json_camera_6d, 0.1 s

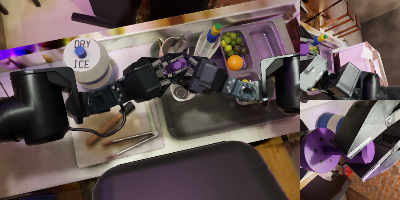R 60 -91 658, -80 -36 48, 35 -93 -12, 42. L 62 -78 548, 81 -41 42, 41 91 9, 22. Camera 821, 0 -22 -98
{"right": {"position": [0.060, -0.091, 0.658], "rotation": [-0.488, -0.074, -0.870, 0.352, -0.928, -0.118], "gripper": 0.042}, "left": {"position": [0.062, -0.078, 0.548], "rotation": [0.416, -0.100, -0.904, 0.415, 0.906, 0.091], "gripper": 0.022}}

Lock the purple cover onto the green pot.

{"right": {"position": [0.060, -0.091, 0.658], "rotation": [-0.487, -0.074, -0.870, 0.353, -0.928, -0.119], "gripper": 0.024}, "left": {"position": [0.062, -0.077, 0.550], "rotation": [0.418, -0.102, -0.903, 0.414, 0.906, 0.089], "gripper": 0.005}}
